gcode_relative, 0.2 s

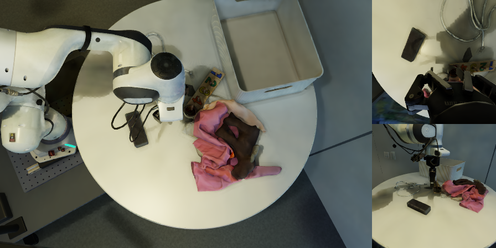R 413 -180 94, 0 1 -100, 93 37 0, 75. Camera 311 -468 1056, 12 22 -97, 89 -46 0

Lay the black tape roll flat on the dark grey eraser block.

G91 G1 X12.1 Y-1.6 Z0.4 A0.0 B-0.1 C1.8 S66.5
